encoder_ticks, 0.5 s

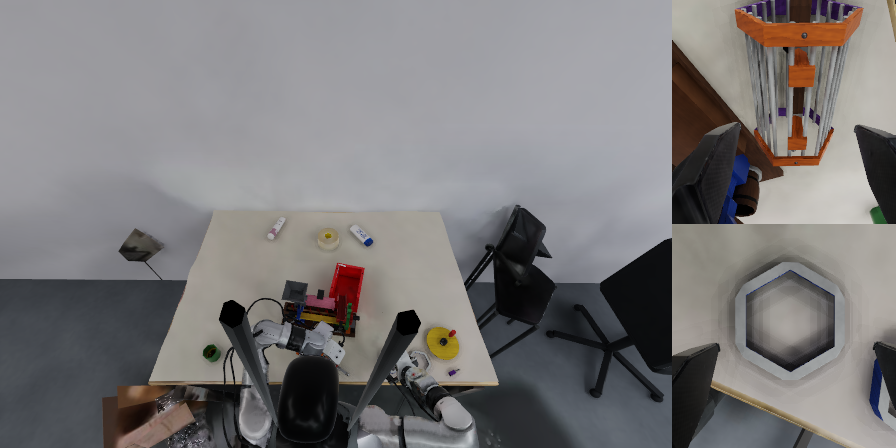R joints -66 -111 96 -28 82 11 4, 209 -239 45, 46 22 -86, 47 -88 2, 82. L joints -117 30 -97 -16 -33 66 -60, 235 30 88, 6 18 -98, -88 47 3, 66. Camera -49 -47 1061, 65 3 -76, 6 -100 1
1292,788,3136,1726,2985,2177,2094,82,717,2384,941,1861,1675,2801,1364,66

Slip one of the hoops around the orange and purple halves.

1300,792,3137,1730,2985,2175,2093,82,717,2384,941,1861,1675,2801,1364,67
